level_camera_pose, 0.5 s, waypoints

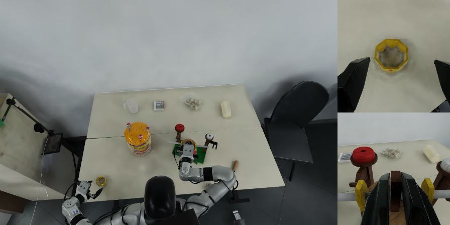R 108 915 435, 17 16 97, 99 -3 -17, 10. L -402 1092 257, 41 57 71, 87 -2 -49, 72. Camera 1159, 0 82 57, 100 0 0
R527729359517516597599497483010 L400773314541557571587498451072

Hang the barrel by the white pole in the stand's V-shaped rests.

R533732368536518592593496465000 L400773314541557571587499451072
